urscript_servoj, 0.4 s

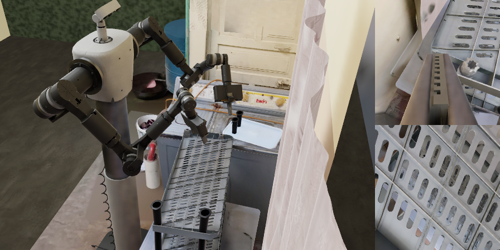R joints -51 97 64 -98 22 116 -14, 499 -42 624, 19 28 -94, 81 -59 -1, 79. L joints -124 -76 130 -110 -44 82 4, 589 171 650, 31 -60 -74, -86 -51 5, 0. Camera 963 -1469 1715, -29 77 -56, 94 35 0
servoj([-0.8967, 1.6923, 1.1254, -1.7023, 0.3920, 2.0164, -0.2442]) # right
rq_move(2) # right
servoj([-2.1592, -1.3344, 2.2665, -1.9227, -0.7661, 1.4328, 0.0627]) # left
rq_move(255) # left

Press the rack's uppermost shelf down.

servoj([-0.9025, 1.6867, 1.1247, -1.7039, 0.3951, 2.0140, -0.2492]) # right
rq_move(0) # right
servoj([-2.2166, -1.4571, 2.3073, -1.8676, -0.7536, 1.3112, 0.1055]) # left
